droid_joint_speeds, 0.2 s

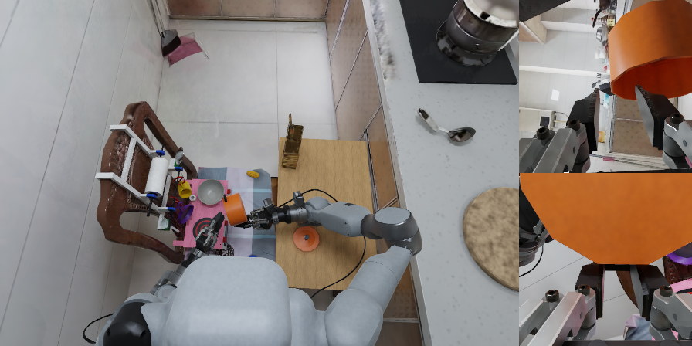R joints 2 54 -91 72 99 23 -68, 335 56 292, -24 97 3, 83 21 -52, 24. L joints 111 -54 -16 -127 70 2 -25, 329 102 385, 91 -41 6, 0 -14 -99, 29. Camera 28 -34 1420, 41 2 -91, 5 -100 1

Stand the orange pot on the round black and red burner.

[0.00, 0.00, 0.00, 0.00, 0.00, 0.00, 0.00, 1.00, -0.19, -0.06, 0.07, -0.02, -0.01, 0.02, 0.26, 0.70]
